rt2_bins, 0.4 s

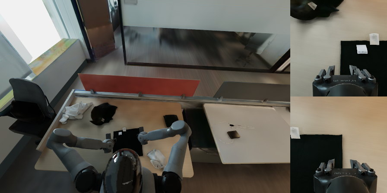R 483 -31 56, 46 10 -88, 21 -98 0, 44. L 419 261 53, 52 10 -85, 21 -98 1, 41. Camera -79 -62 1328, 66 0 -75, 4 -100 3

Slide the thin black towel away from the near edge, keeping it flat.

0 128 127 111 128 128 128 150 129 128 112 128 127 128 150
